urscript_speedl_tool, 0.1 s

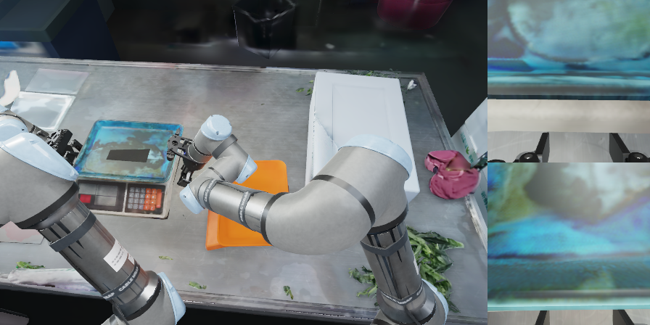R -240 866 540, -50 87 4, 10 1 99, 59. L -582 867 572, 50 86 -5, -10 0 -100, 58. Camera 956, -2 83 56, 100 3 0

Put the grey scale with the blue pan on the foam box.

speedl(in_tool([-0.026, 0.024, -0.044, 0.00, 0.00, 0.00]), a=5) # right
rq_move(84) # right
speedl(in_tool([0.051, -0.024, 0.002, 0.00, 0.00, 0.00]), a=5) # left
rq_move(84) # left
